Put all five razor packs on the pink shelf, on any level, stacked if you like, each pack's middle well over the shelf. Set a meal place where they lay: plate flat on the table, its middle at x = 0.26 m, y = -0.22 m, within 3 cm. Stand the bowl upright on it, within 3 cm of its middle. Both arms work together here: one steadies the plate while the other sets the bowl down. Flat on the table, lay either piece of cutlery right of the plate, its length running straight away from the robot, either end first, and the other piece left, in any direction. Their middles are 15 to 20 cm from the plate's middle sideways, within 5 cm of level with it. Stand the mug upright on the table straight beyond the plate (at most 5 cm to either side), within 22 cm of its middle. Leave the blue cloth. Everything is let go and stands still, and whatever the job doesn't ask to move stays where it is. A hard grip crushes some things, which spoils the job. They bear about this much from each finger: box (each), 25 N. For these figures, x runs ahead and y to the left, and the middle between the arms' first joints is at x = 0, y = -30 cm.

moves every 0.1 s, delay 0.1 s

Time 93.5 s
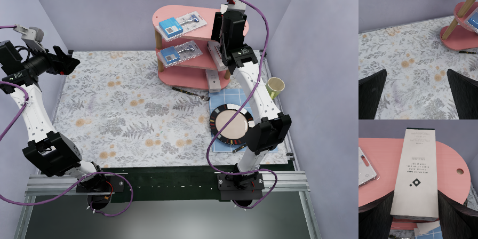C563 R551647426513519597599499487056 L401659396541526588591479464091

R501504502
R502504502
R502504502
R502504502
R501504501
R501504501
R500504501
R500503501
R500503501
R500503501
R500503501
R499503501
R500503501
R500503501
R500503501
R500503501
R500503501
R500503501
R500503501
R500503501
R500503501
R500503501
R500503501
R500502501500500500522 L508505498498498497500
R500501501500500500522 L514509496495496494500
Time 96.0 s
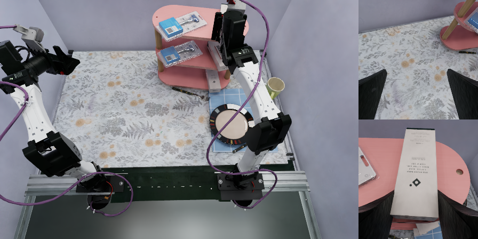C563 R551647426513519597599498487058 L401659396541526588591479464091

R499500500500500500518 L528516491493495492500
R499498499 L540518486493496490500
R499490491500500500500 L554521480492496489500
R499484484499501500500 L560523476492495488500
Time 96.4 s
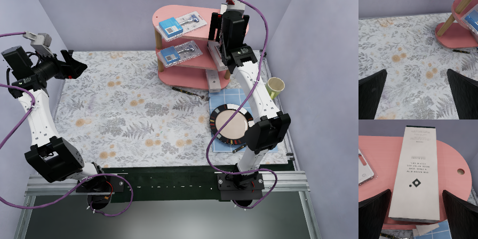C563 R551648427513520597599498487077 L409666393540530587590469469091

R498478477 L563525476491494486500
R497471472 L564528476490494485500
R497468466501502502500 L562528478490493484500
R496464460502502503500 L561529480489492483500
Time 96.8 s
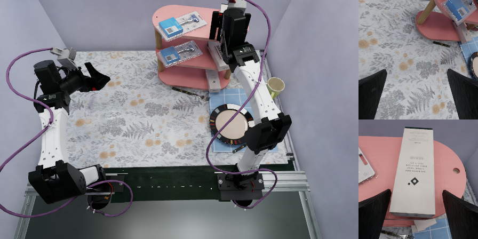C563 R551645425514522597599496487077 L431675383544534583585455473091

R497468450502503503500 L561529480489491483460
R498473442502504504500 L561527481490490482460
R498478433502504504500 L561526482490490482460
R498486429501503503500 L560525483491489481477
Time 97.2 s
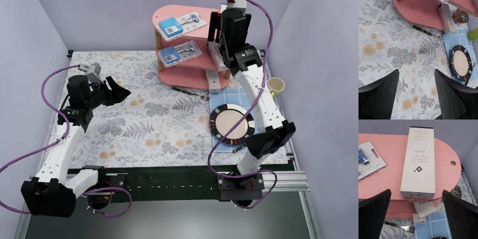C563 R548639414513521597599497487077 L453687374549538578578440481051

R499492437500503503500 L561525484490489481482
R500495446499503502500 L562525484490489480493
R502496463499503501500 L562523484490489479500
R503499474 L563524485490489479500
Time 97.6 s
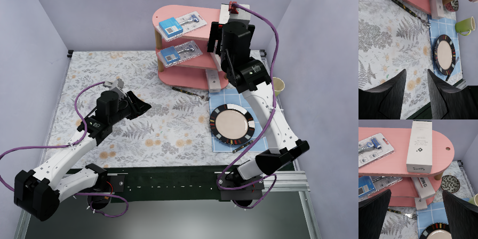C563 R546634397512519597599499488077 L476697364554541573568427490031

R504501484499502500500 L563526484489489479500
R504501488 L564524483490489479500
R504499489 L565521483490489478500
R504497489 L566519483490490477500
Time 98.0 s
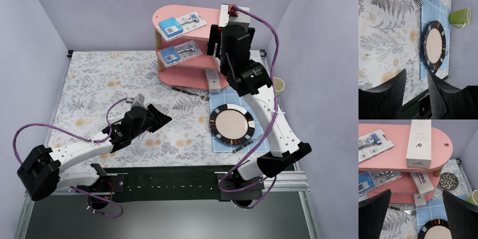C563 R546634395513520597599498488077 L497709356558544569557418503031

R504497489 L567517482490490476500
R504497489 L568515482489491476500
R504497489 L568511481490492477500
R503498490 L570505482491493476500
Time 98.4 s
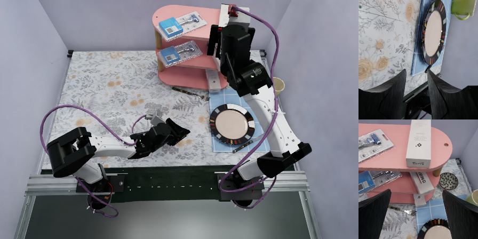C563 R546634394513520597599498487077 L517723347561546564547413517031

R502499493 L562500486493493478500
R501502497 L553501488494494481500
R500504501 L541500497496495485500
R499504502 L534499505498496488500
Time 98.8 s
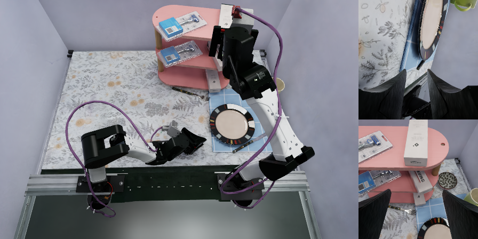C563 R547633392514519597599499486077 L535730341566543562534410527031

R499502502 L527500511500497492500
R499501502 L523501514501498494500
R499501502 L517500514501499496500
R499501502 L513500512501499497500
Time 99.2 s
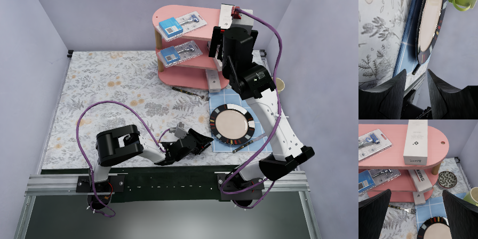C563 R547633392514520597599499486077 L543733342567541562529409529031

R499501502 L508499508501500499500
R499500502 L506500503
R499500502 L504501499501502501500
R499500502 L503503497501503502500
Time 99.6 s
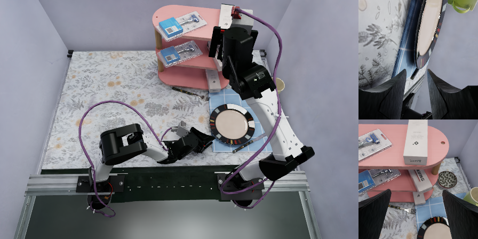C563 R547633392514520597599499486077 L545734344567540562528408529031

L503502498501503501500
L503502499
L502502500
R499498499 L502502501
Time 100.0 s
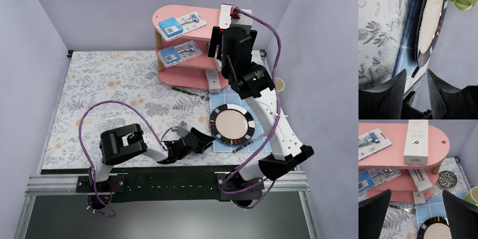C563 R547634392514520597599498486077 L545734344568541561529409529031

R499498499 L502502501
R500498499 L502502501
R500498500 L502501501
L502498501
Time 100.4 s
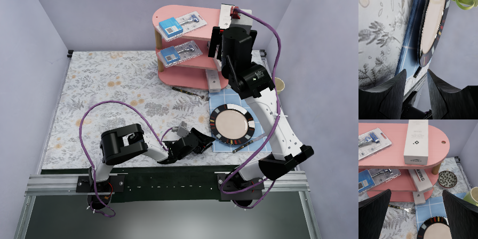C563 R547634392514520597599498486077 L545735343568541560530409528031

L502496501
L501496501
L501497501
L500498501
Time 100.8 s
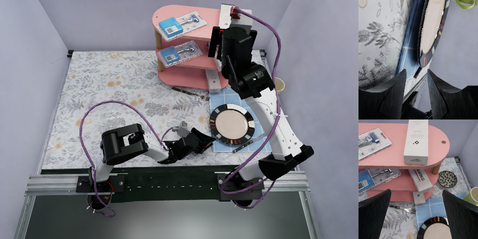C563 R547634392514520597599498486077 L546735344568541560530409528031

L500498501
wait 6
L504501504
L508503508
L510508510501500500500
L510516509
L508520506501501503500
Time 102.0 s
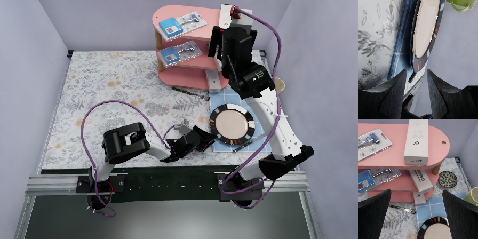C563 R547634392514520597599499486077 L548734347568539562528408527031

L508519505500502504500
L510513507500502503500
L510514508499502504500
L510514508499502505500
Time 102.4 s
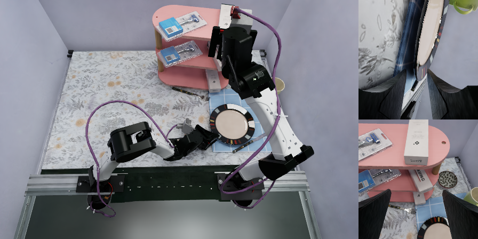C563 R547634392514520597599499486077 L551737350568538562528408526031

L510514507499502505500
L509513506498501505500
L508514506498501505500
L505510503498501504500
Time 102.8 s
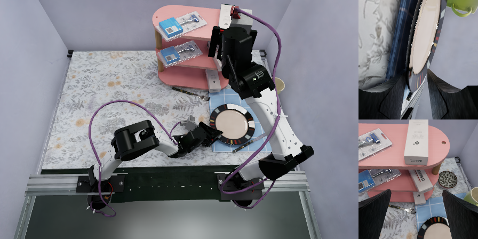C563 R547634392514520597599499486077 L556737353569538562528407525031

L501507500498501503500
L499505498498501503500
L499504498498500502500
L499504498
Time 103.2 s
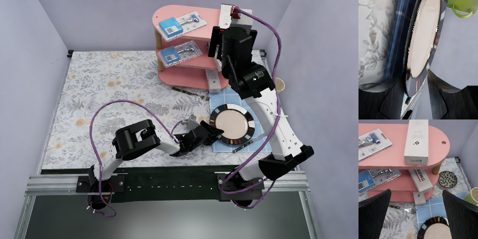C563 R547634392514520597599499486077 L557737354568538562529408526031

L499503498
L499503498
L499503498
L499503498
L499503498
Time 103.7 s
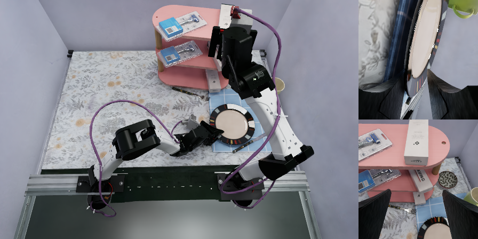C563 R547633392514520597599499486077 L557738354568539562529408526031

L499503498
L499503498
L499502498
L499502498
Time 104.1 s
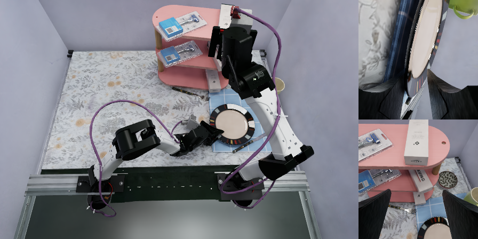C563 R547633392514520597599499486077 L557738354568540562529408527031

L499502498
L499502498
L499502498
L499502498
L499502499
L499502499
L499502499
L499502499
L499502500
L499502500
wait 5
L499501500500500500470
L499501500500500500470
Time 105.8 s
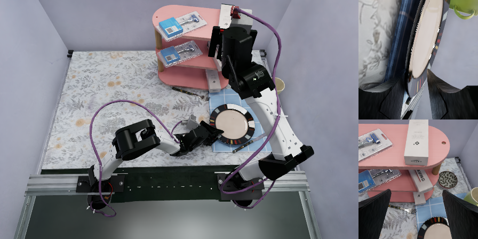C563 R547633392514520597599499486077 L556738354567541562530409528024

L500498500500500499482
L501497500500500498492
L501497500500500498492
L501497500500500499492
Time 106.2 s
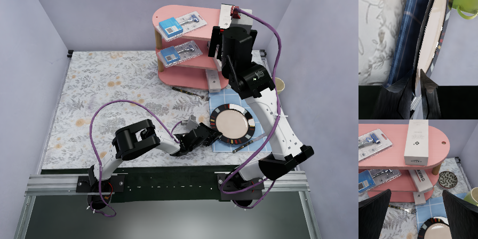C563 R547633392514520597599499486077 L556739354567542561531409528009

L500493500
L500490500
L500480500
L500471500
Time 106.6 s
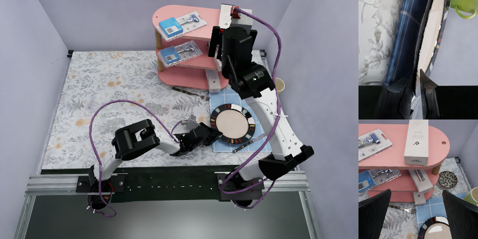C563 R547633392514520597599499486077 L556738354567541561530409528008

L500461500
L502452501
L505451502502500496493
L508451503502500494494
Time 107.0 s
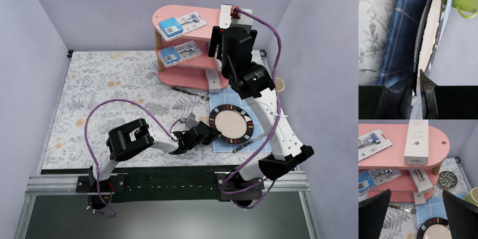C563 R547633392514520597599499486077 L554734353565547560536412530008

L511455504503500492494
L512457505504500490494
L513458505504500489494
L513459506504499489494
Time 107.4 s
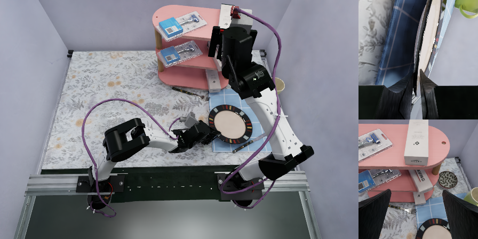C563 R547633392514520597599499486077 L553733352564550559539413531008

L513459505504499489494
L513459505504500489494
L512460506504499488494
L512461507504499488494
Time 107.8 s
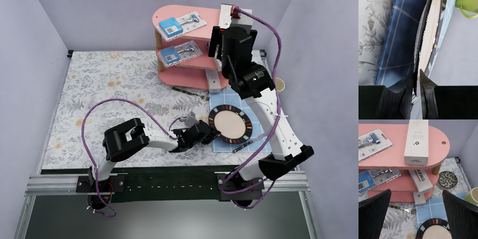C563 R547633392514520597599499486077 L553732352563550559540414531008

L513463505504499488494
L512466505504499489494
L510473505504499490494
L508477505503499491494
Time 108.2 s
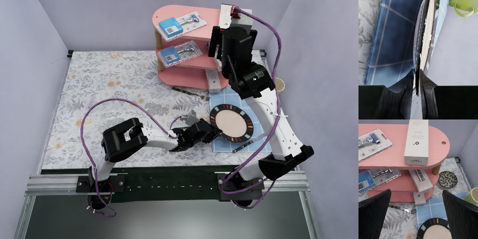C563 R547633392514520597599499486077 L554728353564548559538412530008

L507480504503499492494
L506482504503499493494
L505485503502499494494
L503489503502499495494
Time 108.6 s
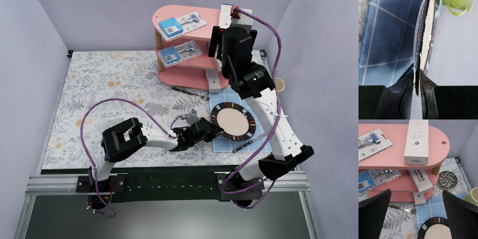C563 R547633392514520597599499486077 L556725353566545560534410529008

L502494502
hold
L499502501
L498504501
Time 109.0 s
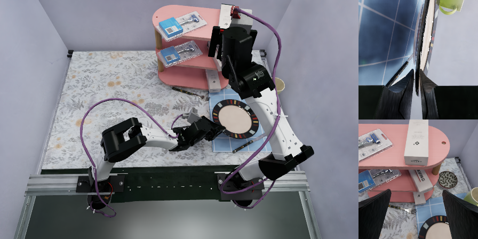C563 R547633392514520597599499486077 L557722354568540561530409527008

L499504500
L499504499
L499504499
L499504500
L499504500
L499504499
L499504499
L491504498500502501494
L484504498500503500494
L471505496500505500494
L461505496500507501494
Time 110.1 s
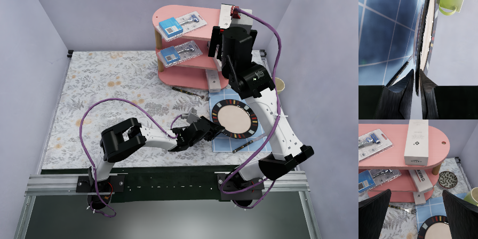C563 R547633392514520597599499486077 L555722354568540561530408527008

L450505497500508501494
L444504497501509501494
L439505494501511500494
L438506491501512500494
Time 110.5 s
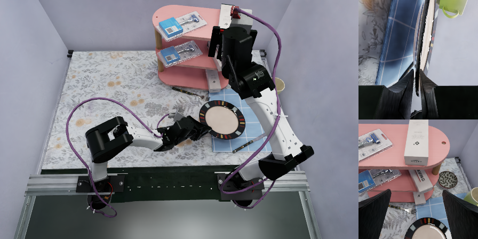C563 R547633392514520597599499486077 L539723354569542559531409528008

L438508488501514500494
L438509486500515501494
L438512483499516501494
L438514480498518502494
